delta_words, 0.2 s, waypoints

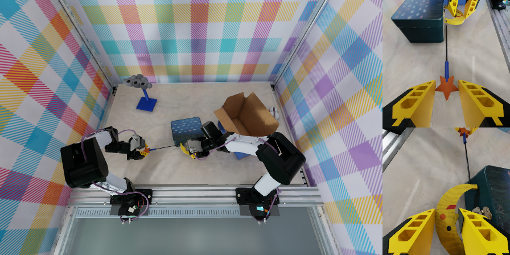R -8 801 326, -70 71 1, -21 -22 95, 39. L -256 796 331, 76 63 15, 20 0 -98, 39. Camera 850, -1 86 51, 100 2 0

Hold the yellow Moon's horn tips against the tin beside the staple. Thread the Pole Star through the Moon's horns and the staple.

R right 1 down 4 tipright 1 close 39 L right 1 up 1 away 1 tipaway 0 close 39
